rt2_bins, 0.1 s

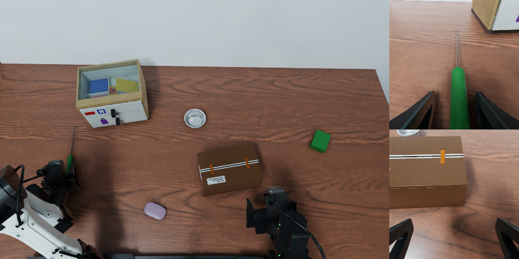R 184 -230 104, 81 11 -58, 15 -99 2, 91. L 308 423 12, 92 10 -37, 11 -99 0, 45. Camera 18 -35 879, 46 1 -89, 2 -100 -1

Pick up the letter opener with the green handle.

0 128 128 128 128 128 128 0 128 128 128 128 128 128 131
